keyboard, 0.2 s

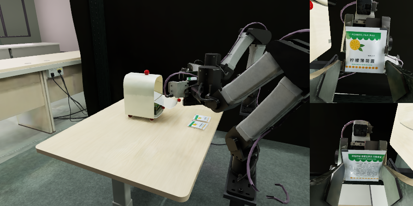R 169 215 861, -74 0 -67, -3 100 3, 66. L 186 220 827, -12 3 99, -2 -100 3, 82. Camera 419, 0 34 94, 100 0 0

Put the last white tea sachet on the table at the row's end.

R> x2 L> x1
